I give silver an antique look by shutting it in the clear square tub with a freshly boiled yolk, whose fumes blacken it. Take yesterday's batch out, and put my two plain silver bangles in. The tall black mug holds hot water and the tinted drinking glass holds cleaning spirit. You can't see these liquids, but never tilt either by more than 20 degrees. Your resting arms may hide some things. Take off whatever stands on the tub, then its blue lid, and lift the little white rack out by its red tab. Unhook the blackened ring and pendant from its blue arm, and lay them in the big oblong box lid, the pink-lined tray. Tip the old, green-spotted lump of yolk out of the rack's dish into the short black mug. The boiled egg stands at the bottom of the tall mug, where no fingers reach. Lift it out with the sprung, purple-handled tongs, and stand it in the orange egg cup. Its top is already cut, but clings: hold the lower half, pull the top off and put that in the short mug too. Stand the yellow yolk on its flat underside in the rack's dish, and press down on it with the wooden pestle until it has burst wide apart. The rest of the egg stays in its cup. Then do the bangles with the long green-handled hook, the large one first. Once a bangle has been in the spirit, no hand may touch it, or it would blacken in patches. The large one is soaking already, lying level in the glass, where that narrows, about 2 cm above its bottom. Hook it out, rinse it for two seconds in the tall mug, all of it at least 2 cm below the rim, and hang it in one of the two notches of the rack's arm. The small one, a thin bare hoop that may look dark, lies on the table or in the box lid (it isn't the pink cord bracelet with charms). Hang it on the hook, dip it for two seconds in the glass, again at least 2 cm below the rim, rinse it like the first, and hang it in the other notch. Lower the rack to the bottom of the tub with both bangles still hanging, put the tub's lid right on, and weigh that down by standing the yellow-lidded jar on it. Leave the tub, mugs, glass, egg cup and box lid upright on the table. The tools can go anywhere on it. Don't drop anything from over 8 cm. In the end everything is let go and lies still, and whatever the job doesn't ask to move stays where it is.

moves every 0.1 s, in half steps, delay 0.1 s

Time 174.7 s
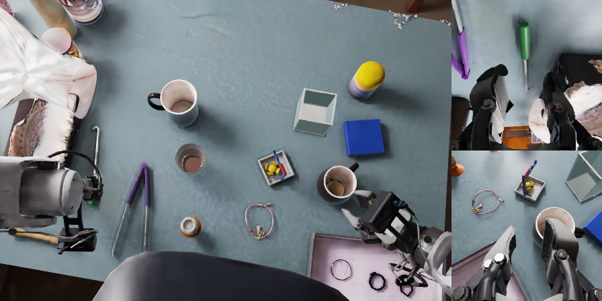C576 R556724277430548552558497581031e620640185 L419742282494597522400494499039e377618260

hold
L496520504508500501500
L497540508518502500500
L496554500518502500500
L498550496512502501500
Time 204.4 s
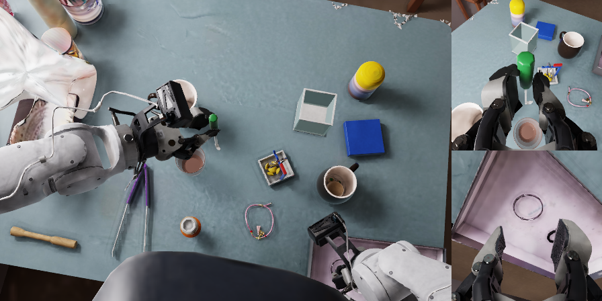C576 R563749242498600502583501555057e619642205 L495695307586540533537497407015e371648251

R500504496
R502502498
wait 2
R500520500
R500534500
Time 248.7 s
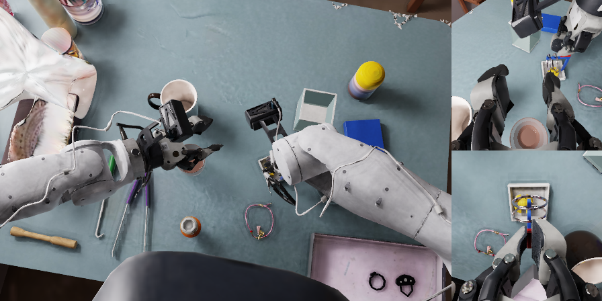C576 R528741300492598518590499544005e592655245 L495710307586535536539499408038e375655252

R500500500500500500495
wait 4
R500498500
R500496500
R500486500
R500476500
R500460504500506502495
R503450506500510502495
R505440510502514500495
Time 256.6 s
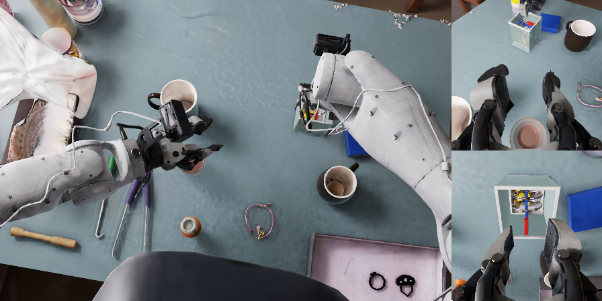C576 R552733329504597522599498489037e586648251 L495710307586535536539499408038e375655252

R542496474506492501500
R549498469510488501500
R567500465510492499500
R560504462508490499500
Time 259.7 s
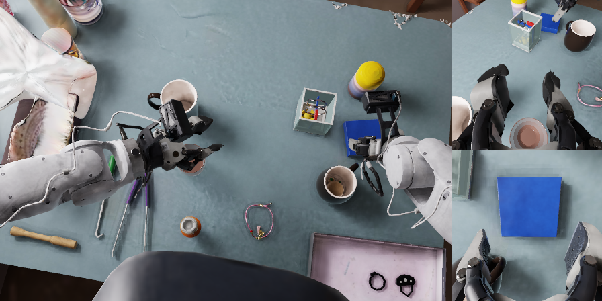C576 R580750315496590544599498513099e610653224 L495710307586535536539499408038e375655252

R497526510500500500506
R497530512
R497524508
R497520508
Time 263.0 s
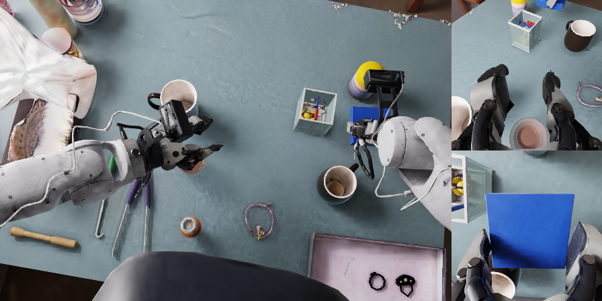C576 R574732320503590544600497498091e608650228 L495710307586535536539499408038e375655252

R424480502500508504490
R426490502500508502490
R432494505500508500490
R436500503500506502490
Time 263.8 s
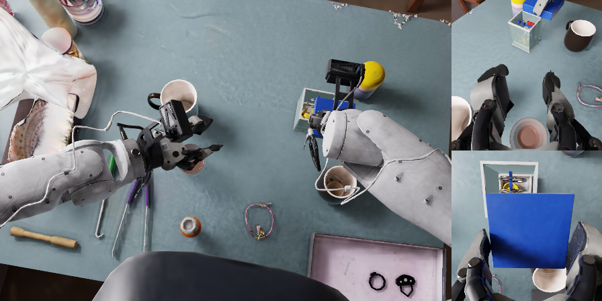C576 R553729320507590544599498488091e601654237 L495710307586535536539499408038e375655252

R478502502
R482502502500502500490
R484500504e488518503
R484502504500502502490e488528499
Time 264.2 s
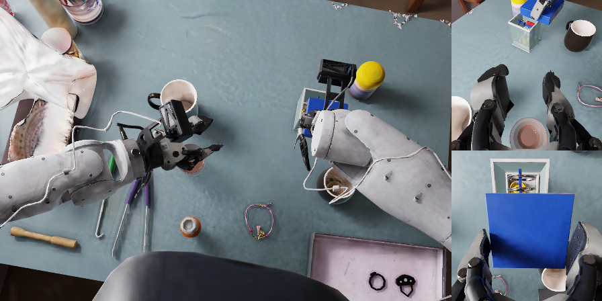C576 R550730321507590544599498488091e599655239 L495710307586535536539499408038e375655252

R484504502
R484504500500504500490
R490502499e476566482
R489508493496504504490e487538489
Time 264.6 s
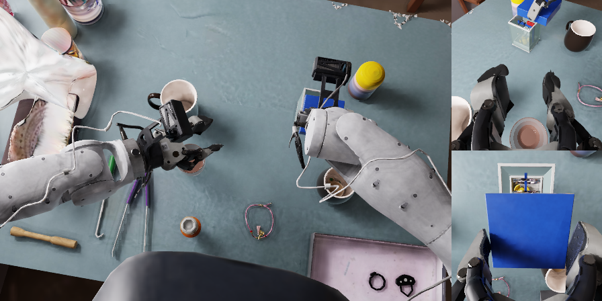C576 R548730321508589544599497486091e596663237 L495710307586535536539499408038e375655252

R496504496
hold
hold
hold
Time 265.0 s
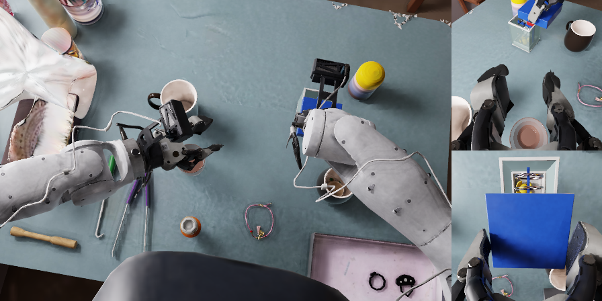C576 R547730321508590543599498486091e594667237 L495710307586535536539499408038e375655252

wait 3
R506504519493500511490
R512508539486500522490
R521506552485502526490
R522506554485502526490
R516510543488504519490
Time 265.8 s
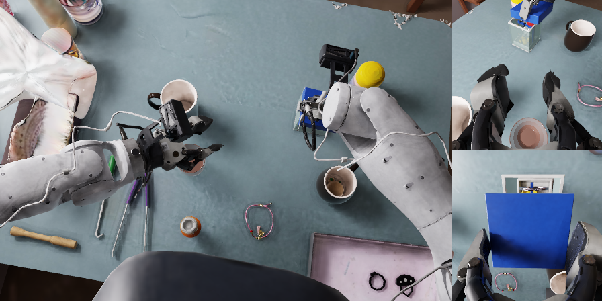C576 R549732328494594534599511487091e592667239 L495710307586535536539499408038e375655252

R513518529493504511490
R503524512496500504490
R500524504
R494516497
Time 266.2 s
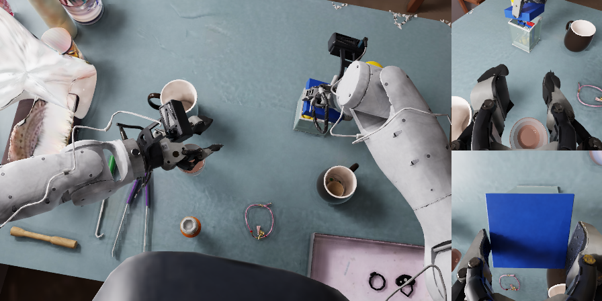C576 R551736332487595530597518486091e588667242 L495710307586535536539499408038e375655252

R489506493
R487500491
R487500491502500498490
R493506495507500489490
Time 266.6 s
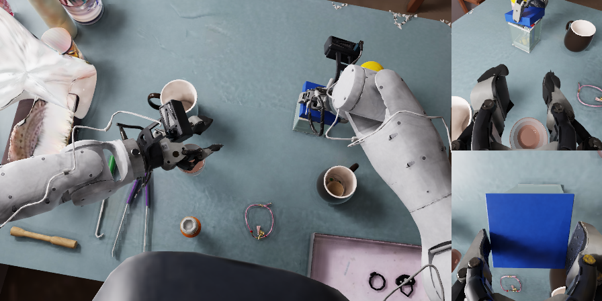C576 R549737331487595530597518485091e587668242 L495710307586535536539499408038e375655252

R496510496512500483490
R495512494512498481490
R495510494512498481490
R498510496512500481490e493520491
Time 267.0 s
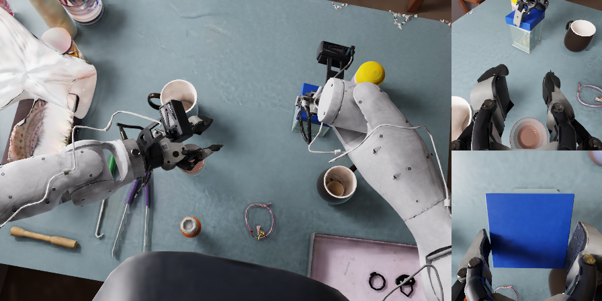C576 R549738331500592539599506486091e587670240 L495710307586535536539499408038e375655252

R498512496512498483490e491522489
R493514495507498491490
R496514496
R498510498
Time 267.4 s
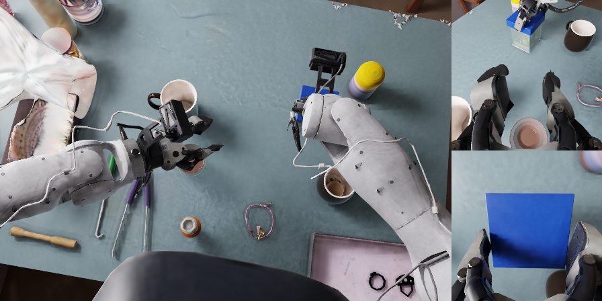C576 R549740331507590544599499487091e586673239 L495710307586535536539499408038e375655252

R498506498
R498504498
hold
hold
R498502498498500500518
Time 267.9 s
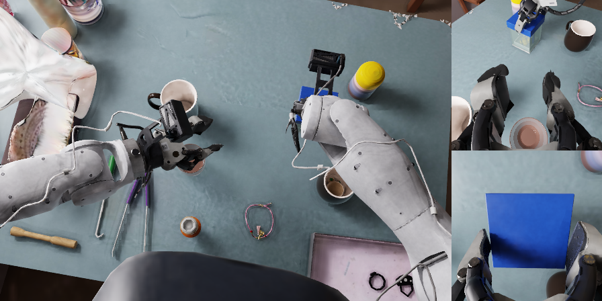C576 R549741331507590544599499487091e586673239 L495710307586535536539499408038e375655252

R498502498498500500518
R500500500500500500516
hold
hold
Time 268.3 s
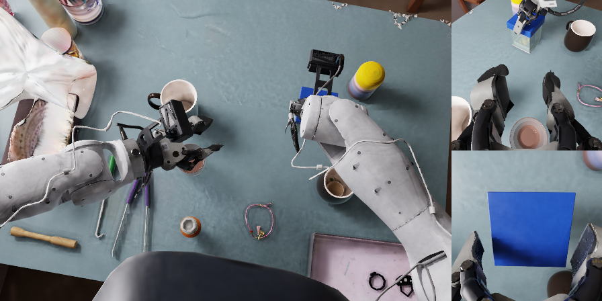C576 R548741331507590543599499487107e586673239 L495710307586535536539499408038e375655252

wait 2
R499472492500500500492
R498446484500500500492
R522442496512490501494
R545456505522480502500
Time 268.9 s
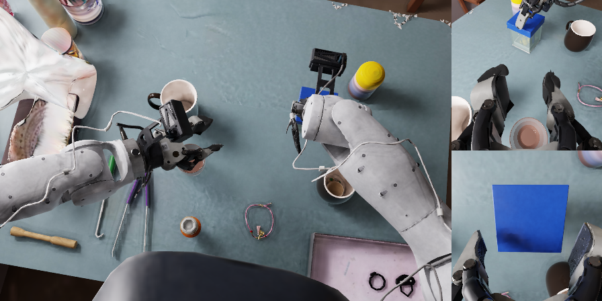C576 R549733330505588546599499490100e591672236 L495710307586535536539499408038e375655252

R567482507524478502500e551514430
R569496509526478503500e545518427
R573504509526478503500
R575504508526478503500
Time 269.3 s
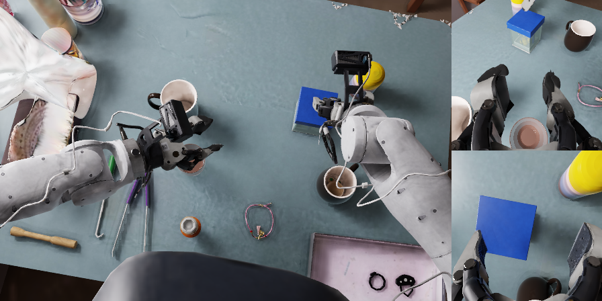C576 R560730333495579561600501506100e599672226 L495710307586535536539499408038e375655252

R575502510526478501500
R575504510524480502500
R553506505514490501500
R545510504512492501500
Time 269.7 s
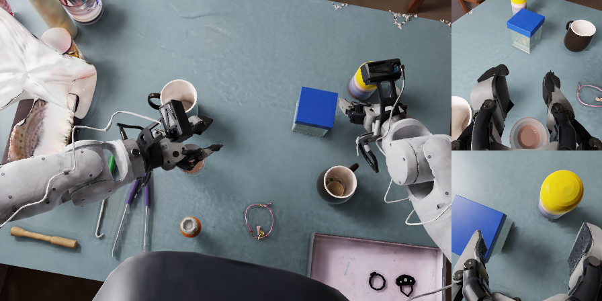C576 R574730336483566573598500522100e606671215 L495710307586535536539499408038e375655252

R537508506514486503500
R549512505512488501500
R537508504510492499500
R524510504508494499500
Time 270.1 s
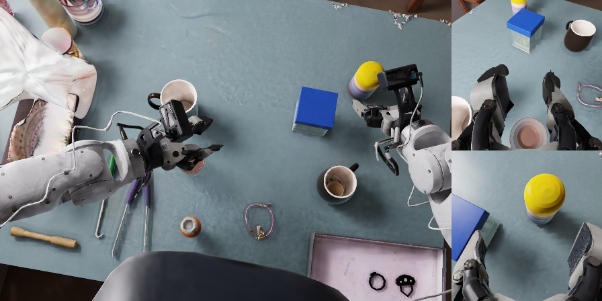C576 R579731337475558577595499532100e607670213 L495710307586535536539499408038e375655252

R518514502508494499500
R518516502506496499500
R512516501504496502500
R510514501504496502500
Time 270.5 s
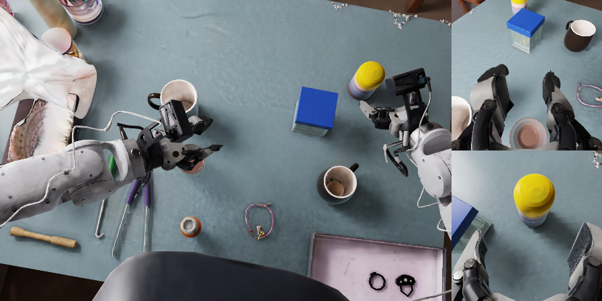C576 R582732338472554579594497535100e607670212 L495710307586535536539499408038e375655252

R510514501504496500500
R510514499504494500500
R506510499
R506508499
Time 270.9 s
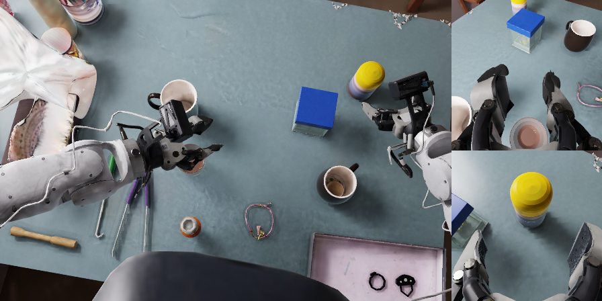C576 R584734338469552580592496538100e607671213 L495710307586535536539499408038e375655252

hold
hold
hold
R492520519
R484536540
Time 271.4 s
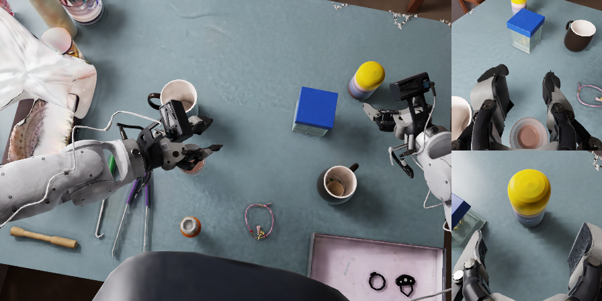C576 R584735339469552580592496538100e606672214 L495710307586535536539499408038e375655252

R479538546
R484530540
R491524533
R494518523
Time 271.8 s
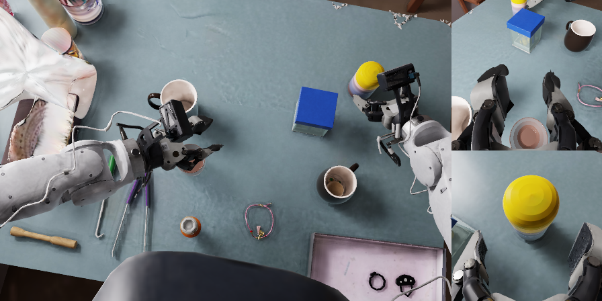C576 R581743347469552580592497539100e598676222 L495710307586535536539499408038e375655252

R496514519
R496512517
R495510515
R495508515
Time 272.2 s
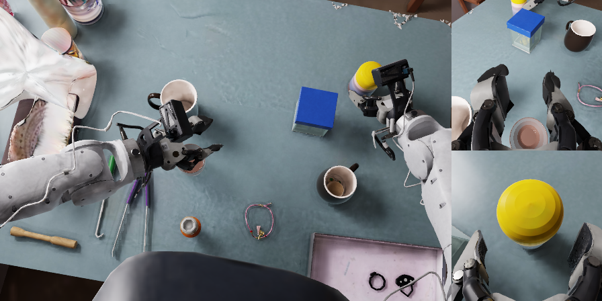C576 R580745350469552580592497538100e595677227 L495710307586535536539499408038e375655252

R497508512
R495508511
R497508510
R497506510
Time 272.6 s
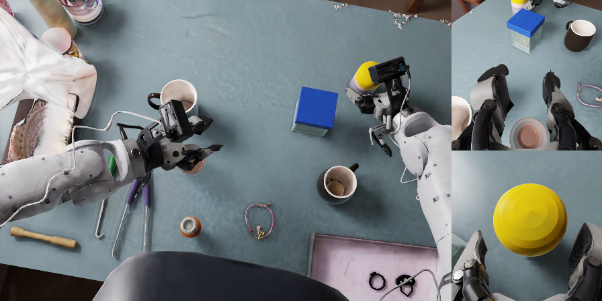C576 R579747352469552580592497538100e592677229 L495710307586535536539499408038e375655252

R499502506
hold
hold
hold
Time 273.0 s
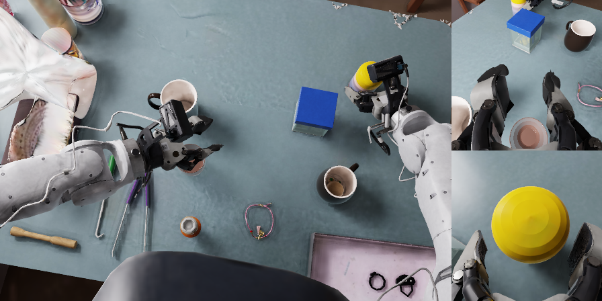C576 R579748353469552580592497538100e591677231 L495710307586535536539499408038e375655252

R500500502502500500460
R500500502502500500460
R500500500500500500460
R500500498500500500460
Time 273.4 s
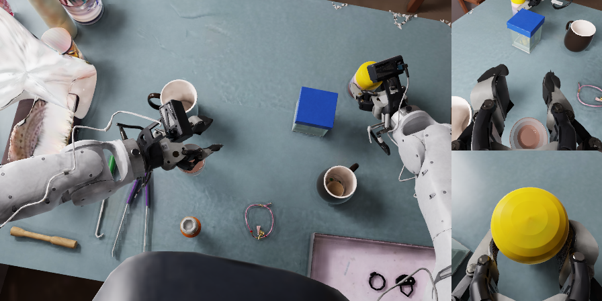C576 R579748353469551580592496538066e591677231 L495710307586535536539499408038e375655252

R500500498500500500460
R500500500500500500460
R502500500500500500460
hold
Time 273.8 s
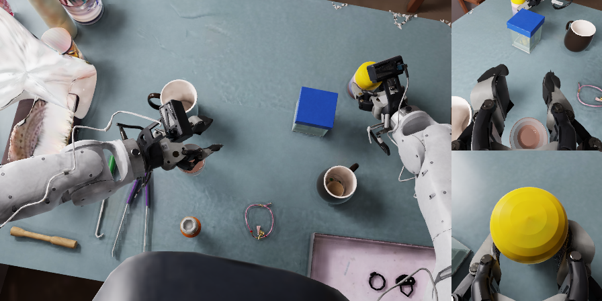C576 R579748353469551580592496539063e592677230 L495710307586535536539499408038e375655252

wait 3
R500482500
R500464500
R496432500
R492414499
R485396495
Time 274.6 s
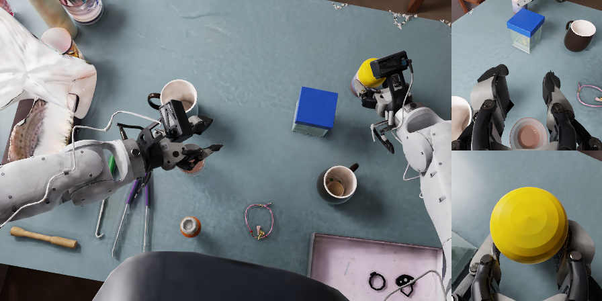C576 R578738352469552580592496538063e597674226 L495710307586535536539499408038e375655252

R481390492
R462394482
R447404473
R434444464e513504469
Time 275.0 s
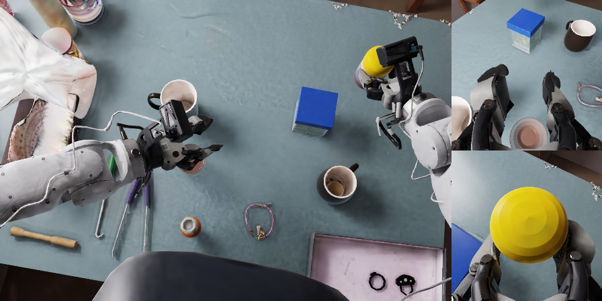C576 R574721349470552580593496538063e603671221 L495710307586535536539499408038e375655252

R434478461e503516472
R436498460
R438498462
R444496467
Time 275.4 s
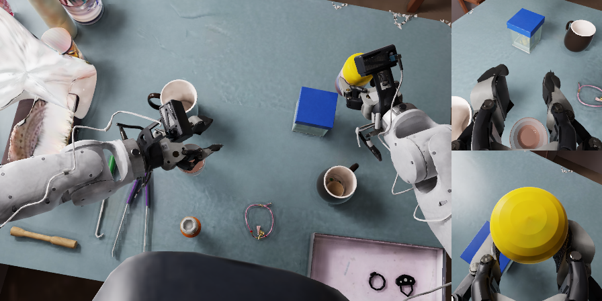C576 R561716342469551580592496538063e605672216 L495710307586535536539499408038e375655252

R451500469
R461502476
R474500483
R478502486
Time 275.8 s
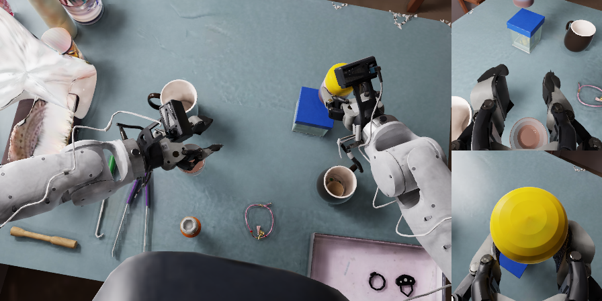C576 R553716337469551580592496538063e605673214 L495710307586535536539499408038e375655252

R481502488
R481504488
R483502492
R485502491
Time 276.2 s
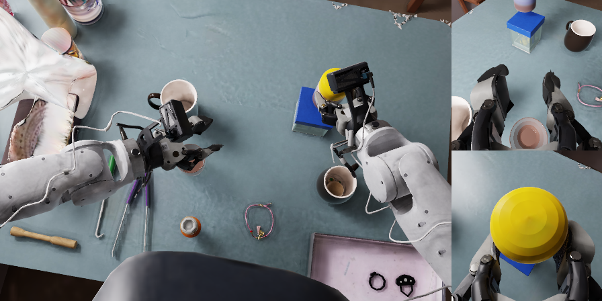C576 R550717335469551580592496538063e604674213 L495710307586535536539499408038e375655252

R483502492
R483502492
R485500493
R492498497
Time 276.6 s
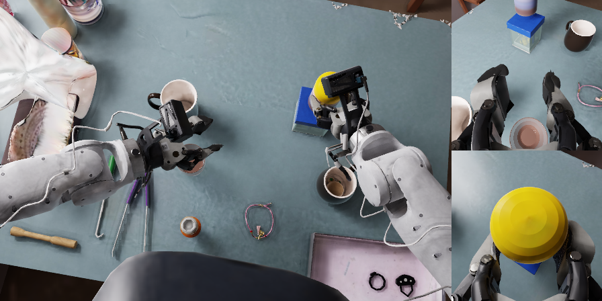C576 R548718333469551580592496538063e604674213 L495710307586535536539499408038e375655252

R494496499
R496496500
R496498500
R496498500
R496498500
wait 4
R500508500
R500516500
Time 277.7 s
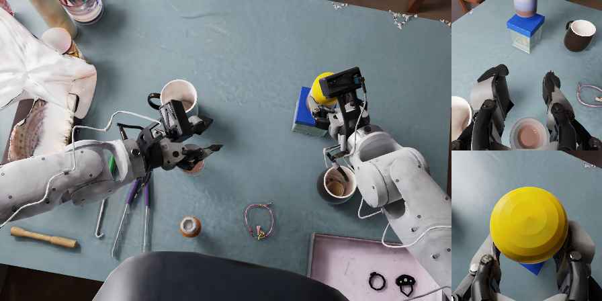C576 R547718334469551580592496538063e604675213 L495710307586535536539499408038e375655252

R502522500
R502516500
R502514500
R500514500
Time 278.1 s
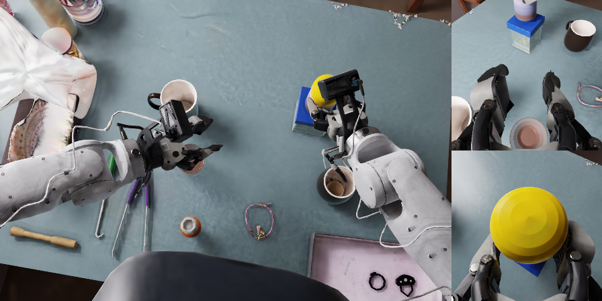C576 R547721334469551580592496538063e603676213 L495710307586535536539499408038e375655252

R500518498
R500518500
R502512500
R502506500
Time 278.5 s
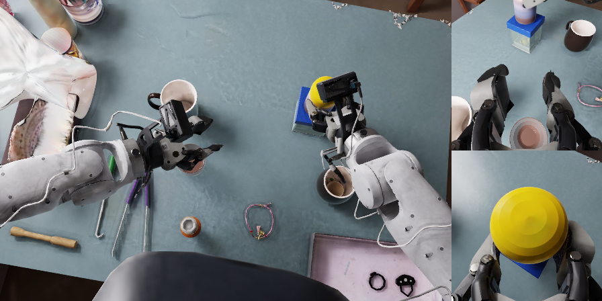C576 R547724334469551580592496538063e603676213 L495710307586535536539499408038e375655252

hold
hold
hold
R500502500500500500538
R500502500500500500537
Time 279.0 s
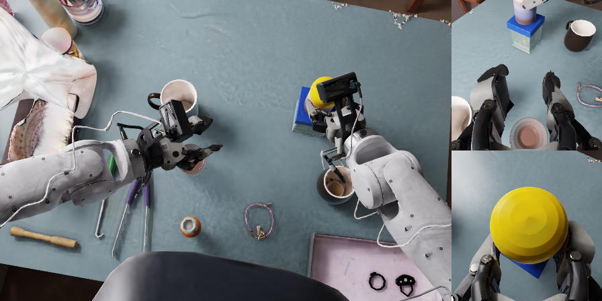C576 R547723334469551580592496538066e603676213 L495710307586535536539499408038e375655252

R500502498500500500533
R502502498500500500514
hold
hold
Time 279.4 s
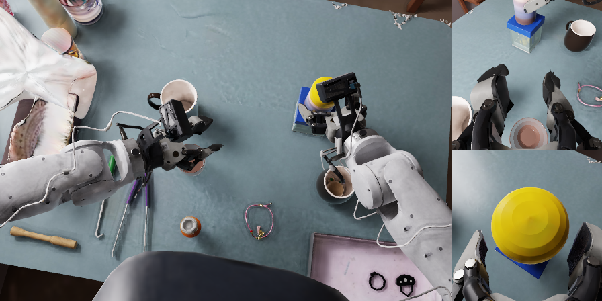C576 R547723334469550580592496538099e603676212 L495710307586535536539499408038e375655252

hold
R510482479
R516462460
R524438441
R527426429
